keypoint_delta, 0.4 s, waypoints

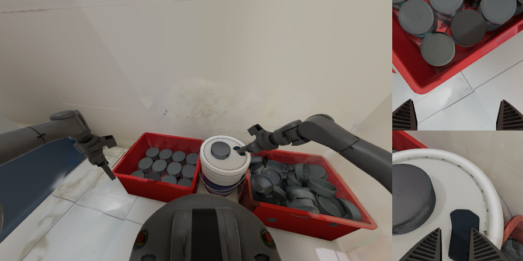R 274 565 519, -29 82 49, 86 0 51, 39. L -488 591 392, 0 100 0, 69 0 -72, 118. Base. Camera 983, -1 62 79, 100 1 0

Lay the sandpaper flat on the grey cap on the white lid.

R497511502495498498502499503 L500500500503500497496500503 B500500500
